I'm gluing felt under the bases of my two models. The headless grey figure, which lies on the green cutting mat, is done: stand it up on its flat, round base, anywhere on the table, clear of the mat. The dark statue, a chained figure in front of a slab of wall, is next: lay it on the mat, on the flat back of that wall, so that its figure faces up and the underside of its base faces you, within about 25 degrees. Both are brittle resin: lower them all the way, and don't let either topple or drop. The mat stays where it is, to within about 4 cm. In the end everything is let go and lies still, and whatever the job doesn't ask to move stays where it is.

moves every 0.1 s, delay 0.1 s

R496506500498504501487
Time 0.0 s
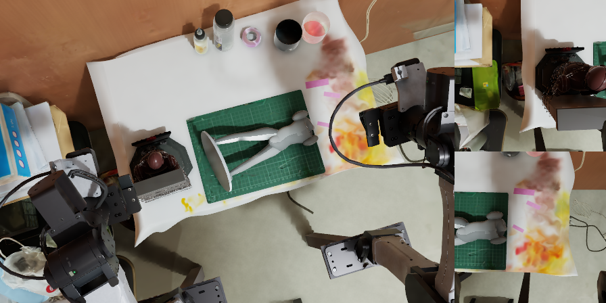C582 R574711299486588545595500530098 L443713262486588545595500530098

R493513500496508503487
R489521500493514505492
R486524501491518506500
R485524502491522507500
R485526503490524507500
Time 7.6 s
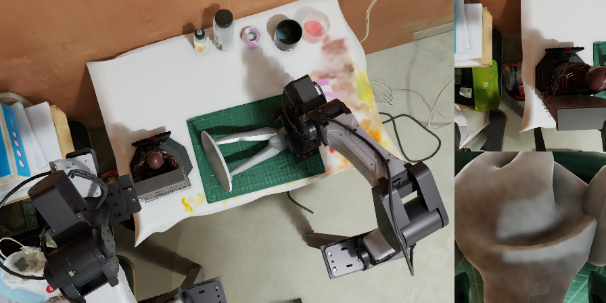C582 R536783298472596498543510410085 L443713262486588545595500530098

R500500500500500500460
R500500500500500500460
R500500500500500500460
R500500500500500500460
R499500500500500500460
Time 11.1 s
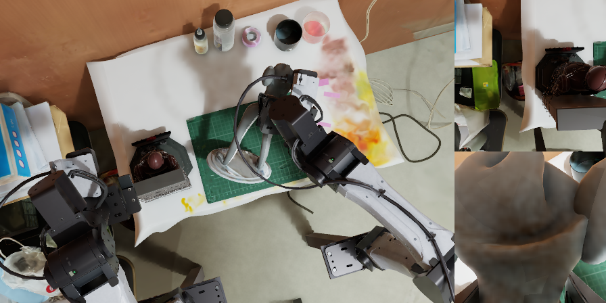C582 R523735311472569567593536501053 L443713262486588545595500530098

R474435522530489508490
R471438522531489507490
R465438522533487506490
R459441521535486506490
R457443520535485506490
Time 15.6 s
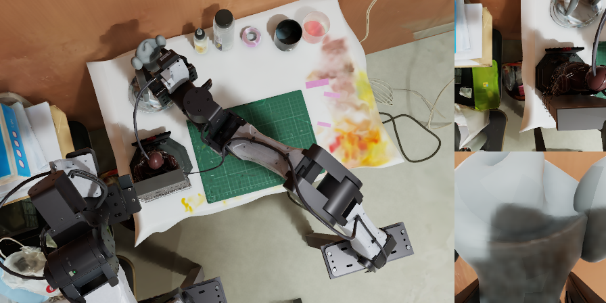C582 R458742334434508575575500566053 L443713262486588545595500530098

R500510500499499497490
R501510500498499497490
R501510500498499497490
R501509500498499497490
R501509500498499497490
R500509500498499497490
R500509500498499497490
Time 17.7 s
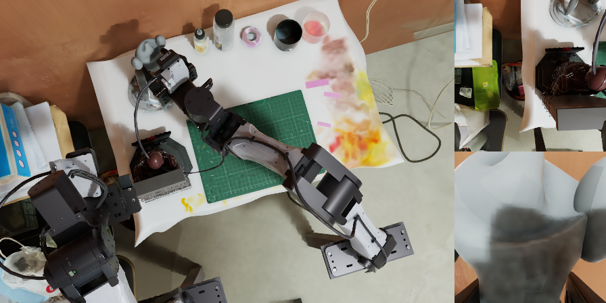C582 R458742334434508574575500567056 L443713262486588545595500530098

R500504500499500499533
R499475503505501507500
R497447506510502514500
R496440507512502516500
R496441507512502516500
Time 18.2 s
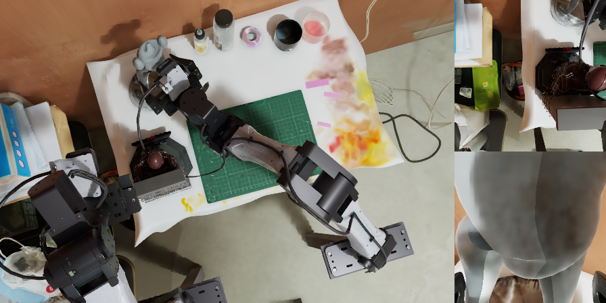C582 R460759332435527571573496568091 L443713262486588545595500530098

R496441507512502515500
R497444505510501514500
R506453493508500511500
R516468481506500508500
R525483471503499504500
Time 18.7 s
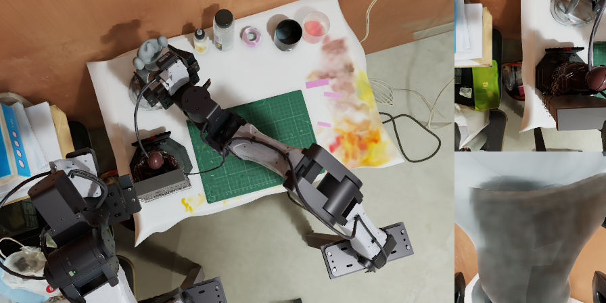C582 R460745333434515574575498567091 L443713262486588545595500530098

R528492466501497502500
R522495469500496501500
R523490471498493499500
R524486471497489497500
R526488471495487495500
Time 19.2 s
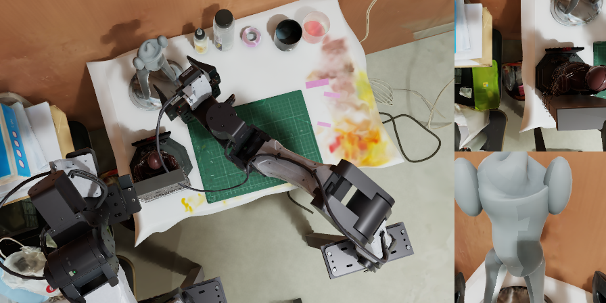C582 R472739323434515573574498567091 L443713262486588545595500530098

R526493473493486493500
R524503477492486491500
R520513477491486489500
R516518478491487489500
R509522481492489491500
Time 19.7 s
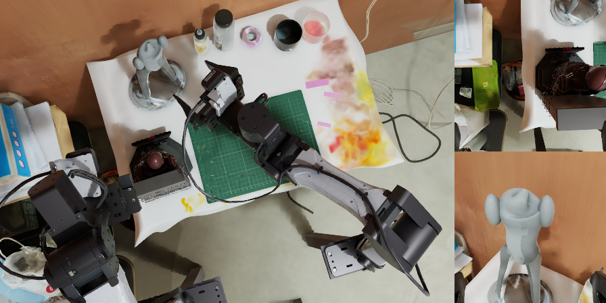C582 R483727316426520565566498575091 L443713262486588545595500530098

R508521484492490492500
R507521485493491493500
R507518487493492494500
R507515487495493495500
R506514488495493495500
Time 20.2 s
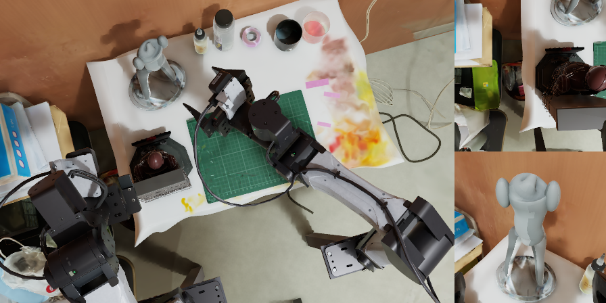C582 R487727313423528558560499580091 L443713262486588545595500530098

R506514488495493495500
R506514489495494495500
R504514490496494496500
R501514492496495497500
R499514494497496498500
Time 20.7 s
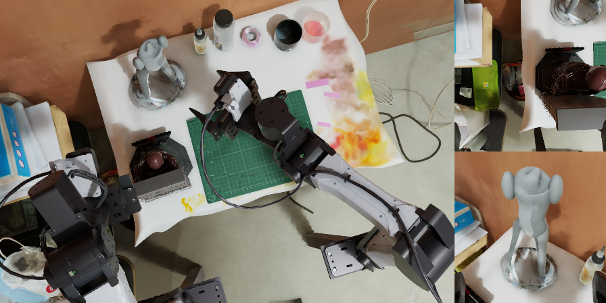C582 R490727310422532555557499582091 L443713262486588545595500530098

R498514495497496499500
R498513495498496499500
R498513496498497499500
R499512497498497499500
R499509498
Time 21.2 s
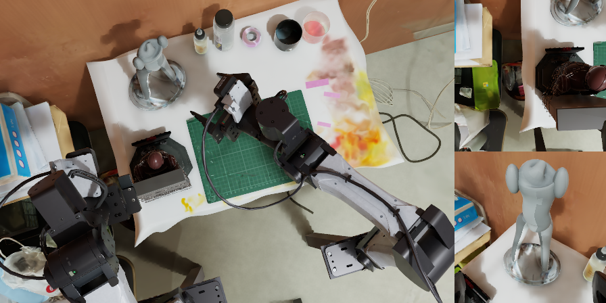C582 R490729309422534552555500583091 L443713262486588545595500530098

R498505499
R498503500
R498502501
R499502501
R499502501
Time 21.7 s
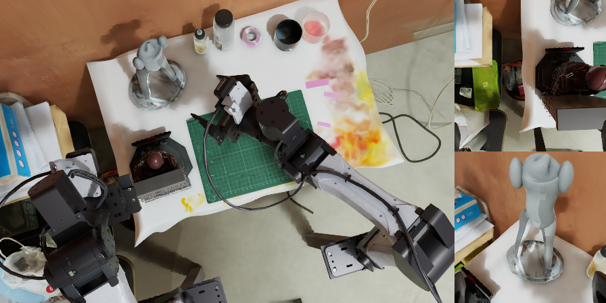C582 R490730309421534551554500584091 L443713262486588545595500530098

R499502501
hold
hold
hold
hold
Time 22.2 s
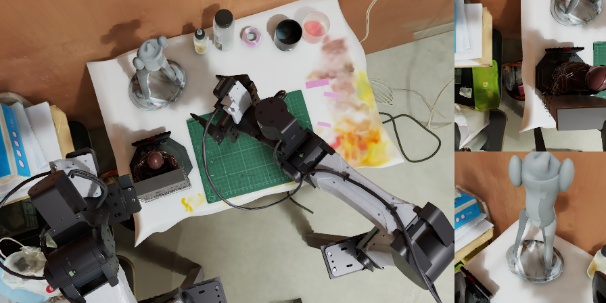C582 R489730309421534551554500584091 L443713262486588545595500530098

hold
R496496495500497498460 L491499494500496500500
R492492489500493496460 L481498488500492500500
R486488482499488492473 L473496483500488500500
R482483475499484490493 L471495481500487500500
R479483468498480487500 L472494481500488500500
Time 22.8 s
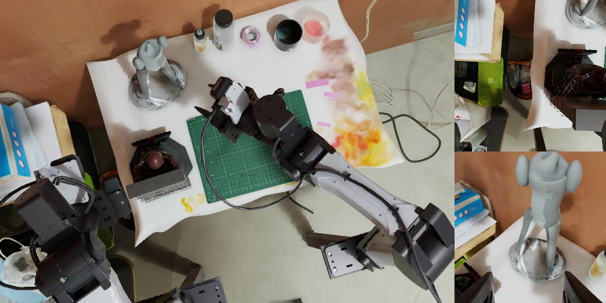C582 R488728308420537547549498587048 L436713258481588543592500540098

R480490463496478485500 L472494481500488500500
R482498461495477483500 L473494481500489500500
R485502459494477483500 L474494482500489499500
R488505456494476483500 L484496489500494499500
R490506454494476484500 L494497495
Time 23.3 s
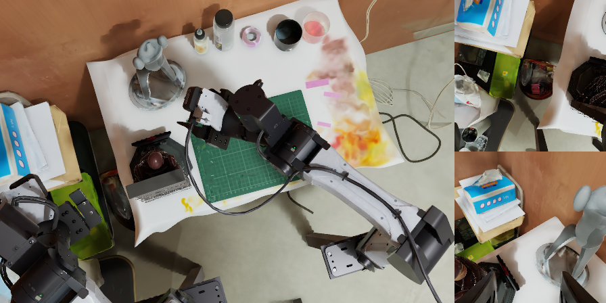C582 R479720298416547526526492596046 L424711251473588539582501557098

R492507452495475485500 L502498499
R494509451495475487500 L504498500
R496511451494475488500 L504497501
R498511453494477489500 L503497501
R500508463495482492500 L503498501
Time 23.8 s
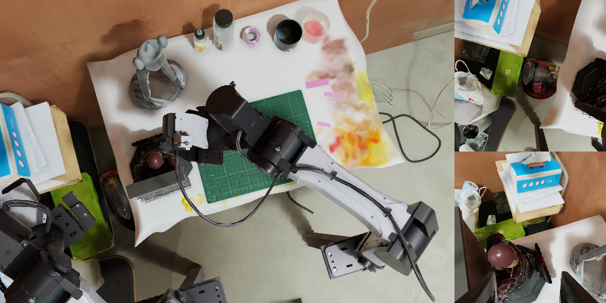C582 R474722284419559501497493600046 L422711249472588538581501558098

R502507467495484493500 L502499501
R502505471496486494500
R501503473496487495500
R501503474496489496500
R502502477496491496500
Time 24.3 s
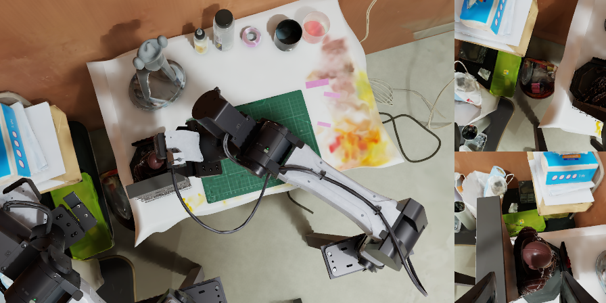C582 R473724275424564487480496598046 L423711250473588539582500557098

R501500480496492497500
R499499481497492497500
R499499481497493497500
R499500481497493497500
R501499483496494498500
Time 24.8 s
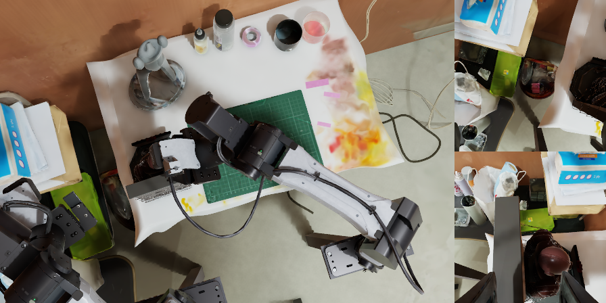C582 R472725271427566482473497596046 L423711250473588539582500557098

R502498487496495498500
R502498489496496498500
R502497490497497498500
R502497490497498498500
R503497490497498498500
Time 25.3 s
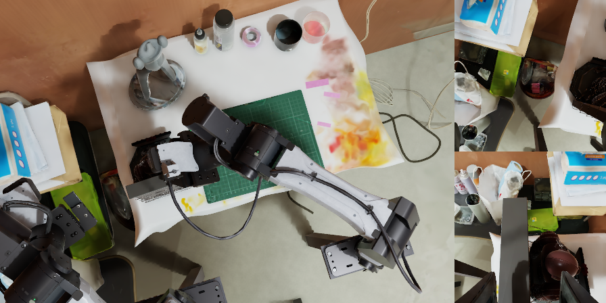C582 R471726270428566479471498596046 L423711250473588539582500557098

R502498492497498499500
R502499494
R501500497
hold
hold
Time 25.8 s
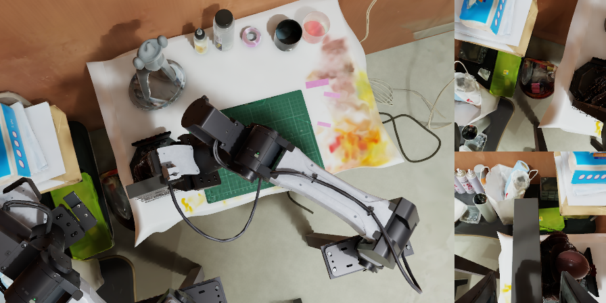C582 R472725268429566476469501595046 L423711250473588539582500557098

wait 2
R493507498
R487514495
R488514496
R488519498
R489521501
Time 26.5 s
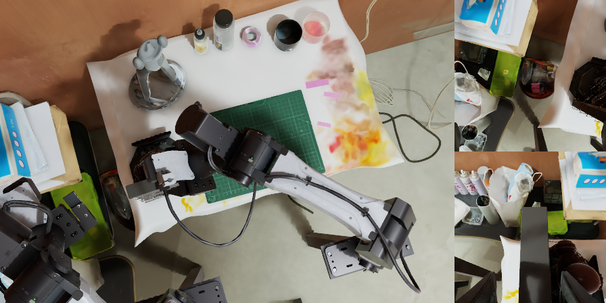C582 R469727265429566474467501594046 L423711250473588539582500557098

R489522502
R491520502
R492518504
R493516505502502499500
R494516505502502499500
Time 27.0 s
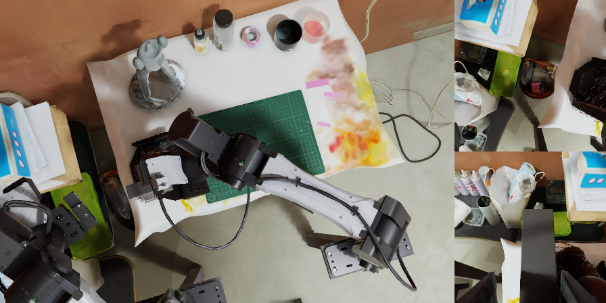C582 R466731263429565473466502594046 L423711250473588539582500557098

R494517505502502499500
R495517504502503499500
R495516504502503499500
R497514504502503499500
R498511506502503499500
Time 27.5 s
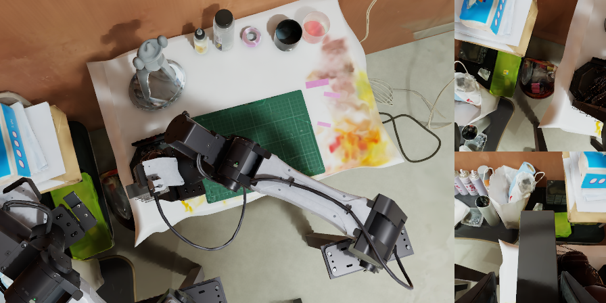C582 R464734263429565473466501594046 L423711250473588539582500557098

R499510506501503499500
R500510506501503498500
R500510506501503498500
R500509505501502498500
R500506504
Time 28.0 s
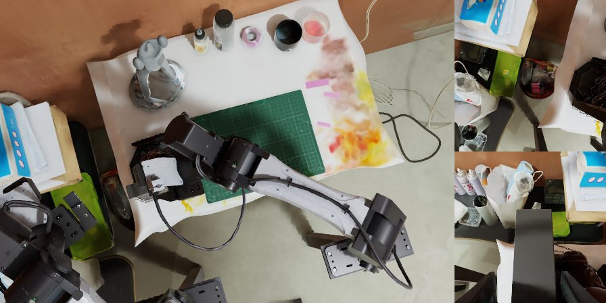C582 R464736263429566474467501594046 L423711250473588539582500557098

R500503503
hold
hold
hold
hold
R501499500500500500460
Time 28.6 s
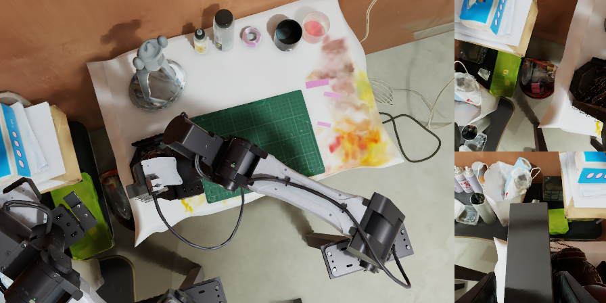C582 R464737264430567476468501595046 L423711250473588539582500557098

R501499500500500500460
R501499500500500500474
R501499500500500500474
R501499499500500500474
hold
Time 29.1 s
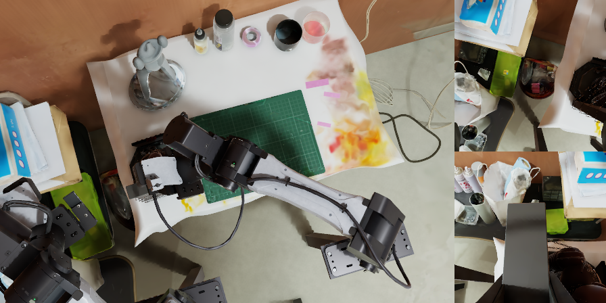C582 R464737264429567476468501595027 L423711250473588539582500557098

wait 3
R501492500
R501486500
R501479500
R500472499
R499466499
R497460499500500504490
R496462500501500506490
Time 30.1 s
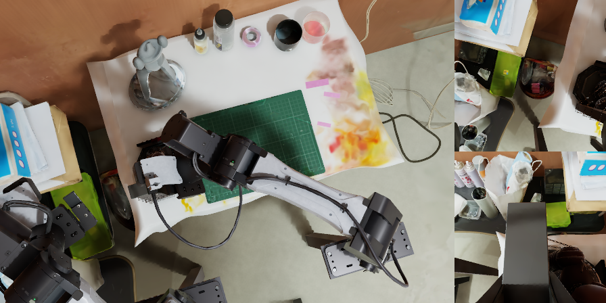C582 R465736264433570476469503595027 L423711250473588539582500557098

R494464500501499508490
R491466501502499509490
R490466501503498510490
R490466501503498510490
R490466501503498511490
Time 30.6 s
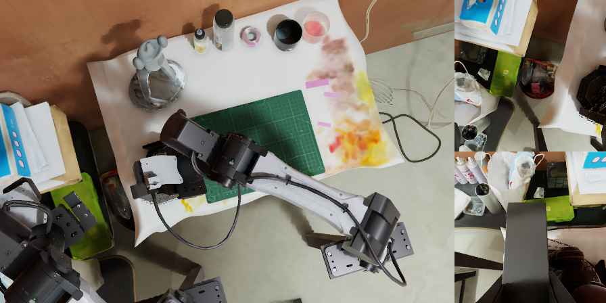C582 R466735264436572475470506595027 L423711250473588539582500557098

R490468501503498511490
R489470501503498511490
R490474501503498511490
R492479500503498509490
R494485499502498507490
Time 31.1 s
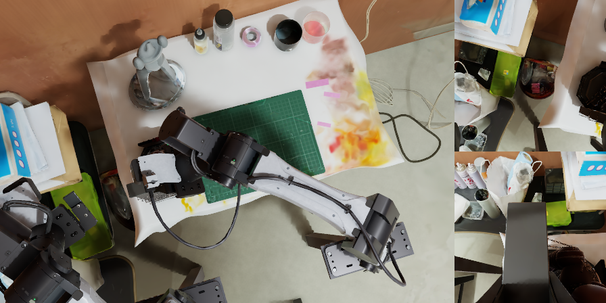C582 R465730264433570476470504595027 L423711250473588539582500557098

R497488499502498505490
R498490499502499504490
R499491499502499504490
R500492500502500503490
R501493500
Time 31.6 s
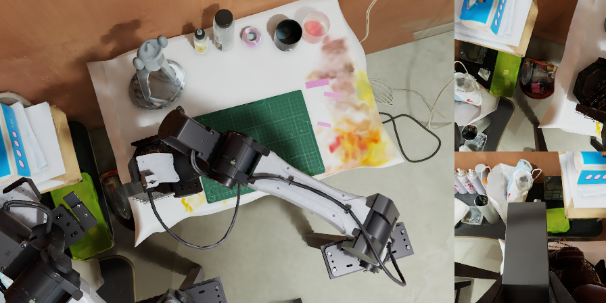C582 R464729264431568475469503595027 L423711250473588539582500557098

R502495500
R502498499
hold
R500504500
R500505500
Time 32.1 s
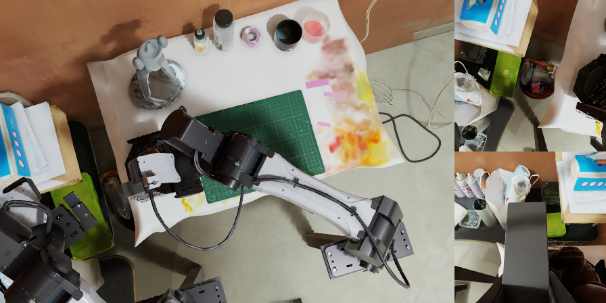C582 R464726264429566476469501595027 L423711250473588539582500557098

R500505500
R500505500
R500505500
R500505500
R500505500
R503505503499504499490
R506504507500509499490
R510501512500517499490
R513494519501524500490
R512488524502528502490
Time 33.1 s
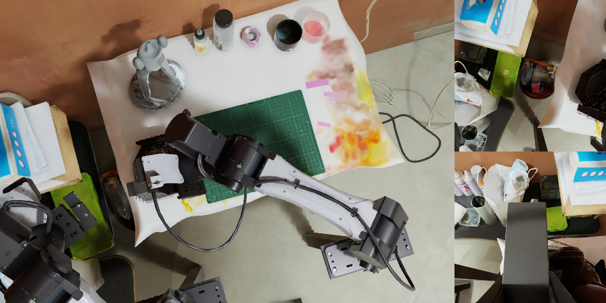C582 R466730265430568480475503597027 L423711250473588539582500557098

R510486527503530503490
R509487529503532503490
R509491529503533503490
R511494529502533502490
R512494529502533502490
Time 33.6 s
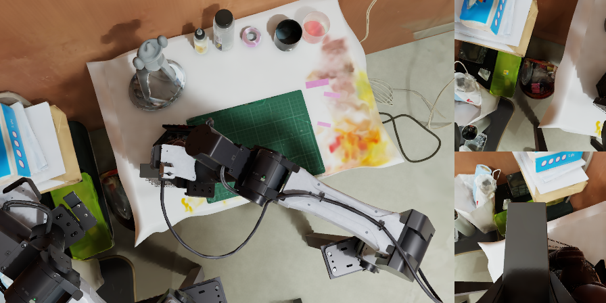C582 R472728270427569503506502600027 L423711250473588539582500557098

R514493530503534502490
R515492531504535502490
R516491530504535502490
R517491530505535502490
R519492530505535502490
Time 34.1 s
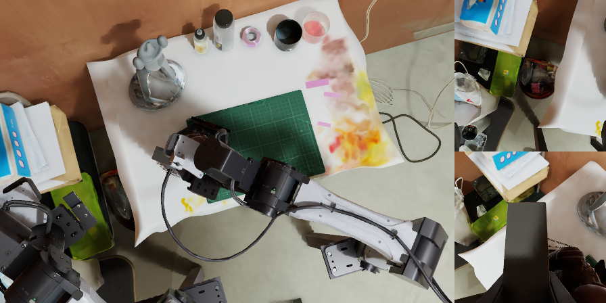C582 R478729275433570524537503593027 L423711250473588539582500557098

R521493530505535501490
R523494530505535501490
R524494530506536500490
R527496528506535499490
R529497528506535497490
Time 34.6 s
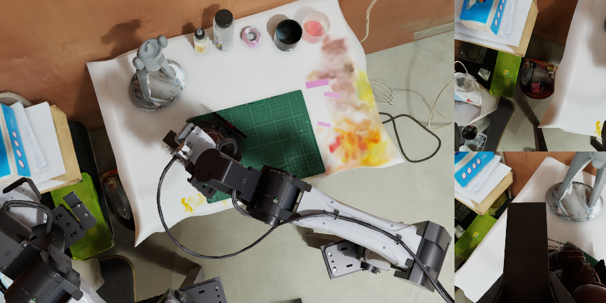C582 R482728280442569543563504578027 L423711250473588539582500557098

R531498528506535496490
R532497528506535496490
R531496528507535496490
R530494528507535496490
R528495529508534495490
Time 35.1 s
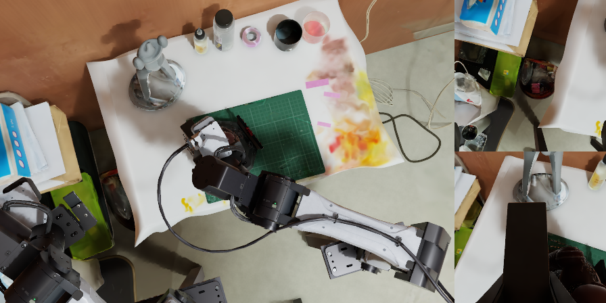C582 R488728284456570556582505557027 L423711250473588539582500557098

R528499529507534493490
R530503527507533491490
R533505526507532490490
R535505525508532489490
R536504524508531488490
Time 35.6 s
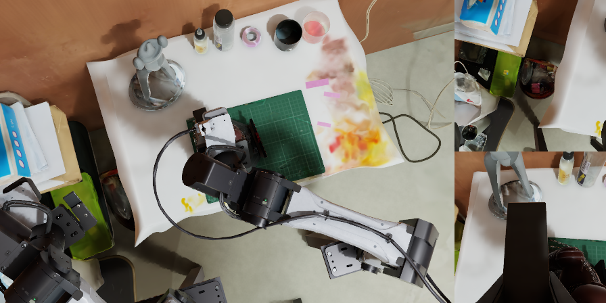C582 R491727289470571564594509533027 L423711250473588539582500557098

R536503525509531488490
R538502525509531487490
R540502525510531486490
R541503524510530485490
R539502521510525484490
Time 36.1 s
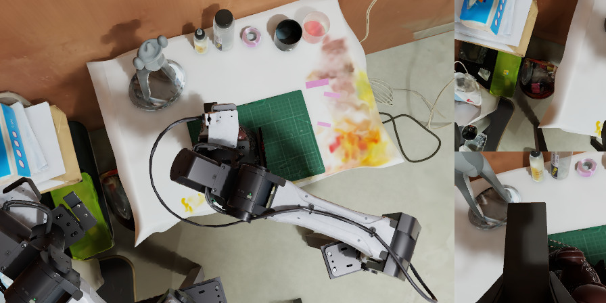C582 R494728292485573567599511510027 L423711250473588539582500557098

R540502521510523483490
R540500520510522482490
R538499520510521482490
R534499520511519481490
R532499521511517481490
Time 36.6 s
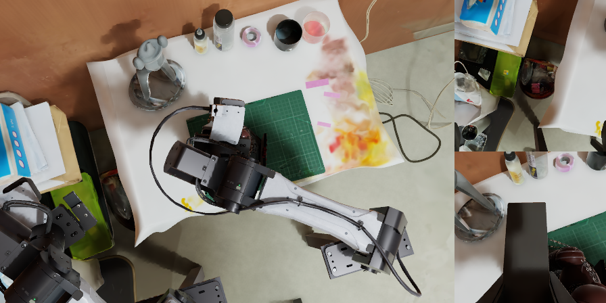C582 R496729294495574567599512493027 L423711250473588539582500557098

R530499521511515481490
R531499519511513481490
R532498516511511480490
R532498514511510480490
R532498514511509479490
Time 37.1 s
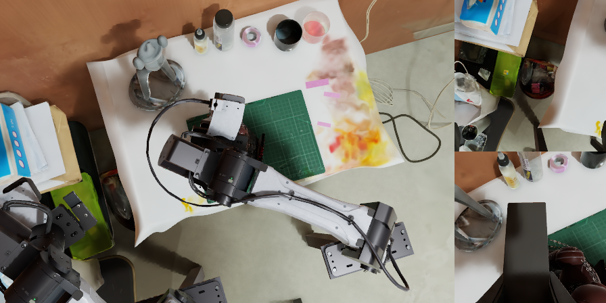C582 R496729297499575567598513487027 L423711250473588539582500557098

R531498514511509479490
R531498514511509479490
R531498513511508480490
R531495510510507482490
R529490508509505484490
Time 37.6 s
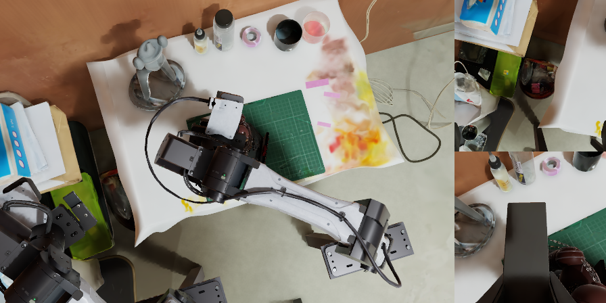C582 R497731298505574568598509483027 L423711250473588539582500557098

R525489507509504486490
R521490506508503488490
R516491505507502490490
R512492505506501493490
R508494504505501495490
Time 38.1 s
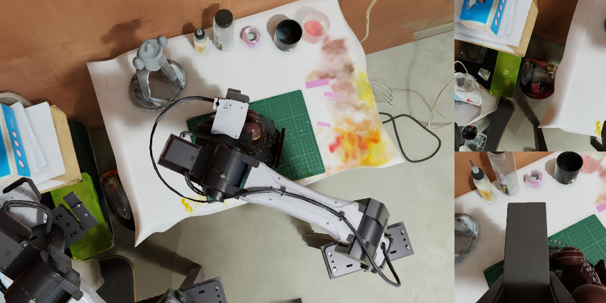C582 R502730299514570570598501480027 L423711250473588539582500557098

R505495503503500497490
R503497502502500498490
R502499501
hold
hold
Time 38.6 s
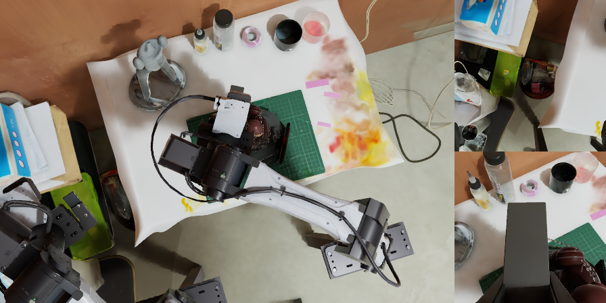C582 R503729300516567573598499479027 L423711250473588539582500557098

hold
hold
hold
R500507499
R500513499
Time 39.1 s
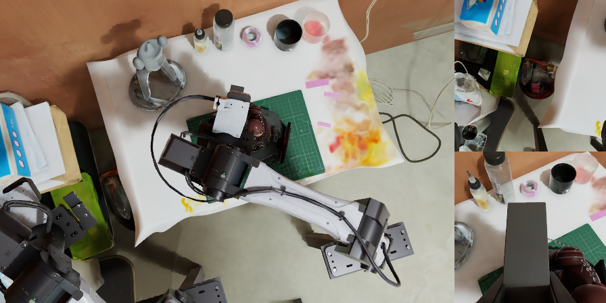C582 R503729300516566573598498480027 L423711250473588539582500557098

R500513499
R500511499
R498507500
R498504500501500503490
R498502500501500503490
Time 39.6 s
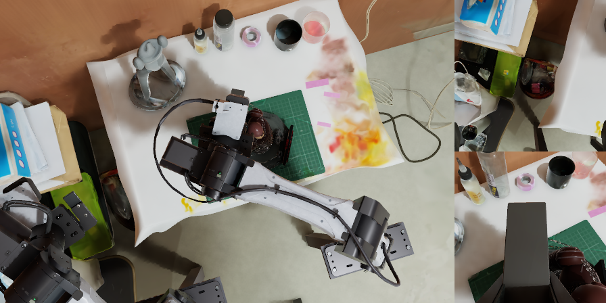C582 R503735300518567572598495480027 L423711250473588539582500557098

R499502499501500503490
R500502499
R501504498
R500507498
R500507498
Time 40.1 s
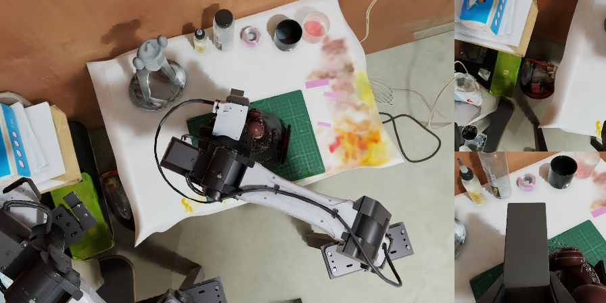C582 R503736301518566573598497479027 L423711250473588539582500557098

R499507498
R499507498
R499507497
R499507497
R498507497
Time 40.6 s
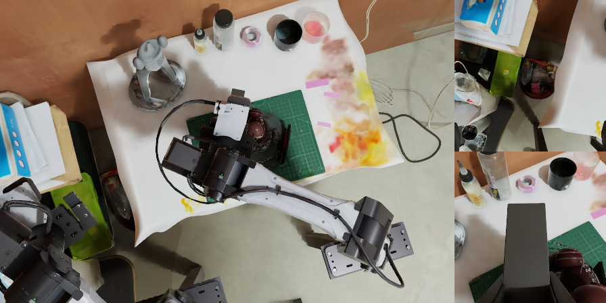C582 R504736301518565574598497480027 L423711250473588539582500557098

R498507498
R498507498
R498507498
R498506498
R498506498
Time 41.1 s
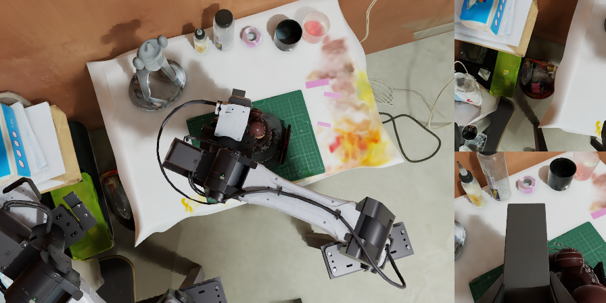C582 R504736301517565574598497479027 L423711250473588539582500557098

R498506498
R498506498
R498506498
R498506499
R498506499
R498506499
R498505498
R498505498
R498505499
R499505499
R498505499
R498505498
R498505499
R499504499
R498504498
R498504498
R498504498
R498504498
R498504498
R498504498
R499503498
R499503498
R499503499
R499503499
R499503499
R499503499
R499503499
R499503499
R499503499
R499503499
R499503499499500500521
R499503499499500500521
R499502499499500500519
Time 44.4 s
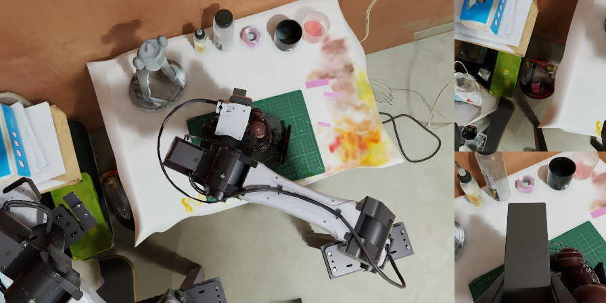C582 R504738301517566573598497479037 L423711250473588539582500557098

R503491502
R505483505505500501500
R506483505505501501500
R505482505505501501500
R506481505505501501500
